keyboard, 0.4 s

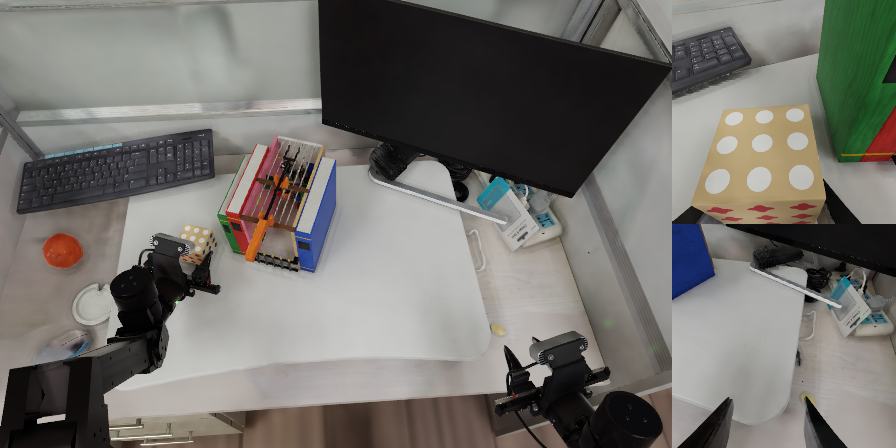R 291 710 180, -24 42 87, 96 0 27, 46. L -279 812 395, 24 37 90, 97 0 -26, 56. Camera 851, 0 87 49, 100 0 0

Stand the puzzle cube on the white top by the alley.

R> x1 L> d5 f4 w20 x12
